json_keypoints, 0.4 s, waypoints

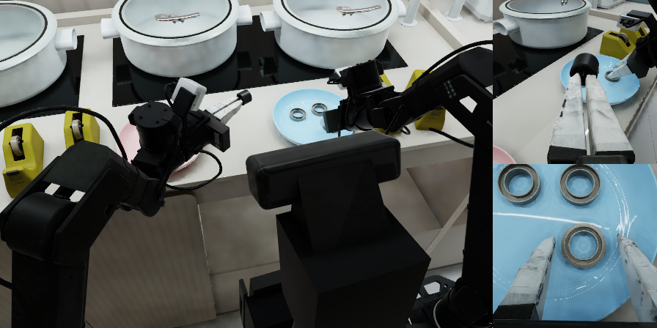R 448 -275 34, 71 2 -71, 2 -100 0, 56. L 409 -33 174, 55 -84 0, -84 -55 0, 4. Camera -124 101 658, 61 -18 -77, -28 -96 0
{"right": {"points": [363.2, -277.0, 119.0, 447.1, -237.2, 34.2, 448.9, -312.7, 34.1]}, "left": {"points": [343.2, 67.0, 174.5, 398.9, -40.0, 174.3, 418.8, -27.0, 174.2]}}

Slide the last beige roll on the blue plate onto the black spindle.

{"right": {"points": [363.2, -276.0, 100.4, 447.0, -237.2, 14.8, 447.4, -313.6, 14.7]}, "left": {"points": [343.2, 66.9, 174.3, 400.5, -39.0, 174.2, 417.2, -28.0, 174.2]}}
